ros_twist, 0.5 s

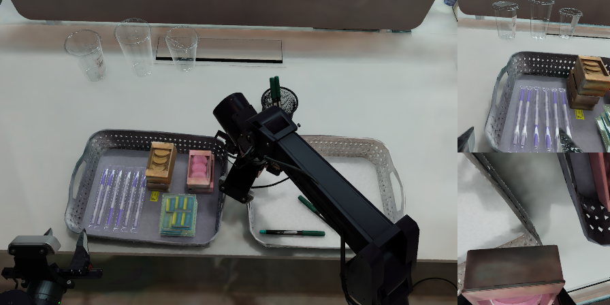R 421 -49 130, 34 -6 -94, 45 89 10, 52. L 230 303 160, 97 0 -25, 1 -100 6, 61. Camera 16 5 870, 49 0 -87, 3 -100 1

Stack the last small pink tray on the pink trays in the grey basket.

right_twist: {linear: {x: -0.019, y: 0.196, z: -0.001}, angular: {x: -0.05, y: -0.14, z: 0.78}}
right_gripper: {position: 0.046}
left_twist: {linear: {x: 0.000, y: 0.000, z: 0.000}, angular: {x: 0.00, y: 0.00, z: 0.00}}
left_gripper: {position: 0.062}
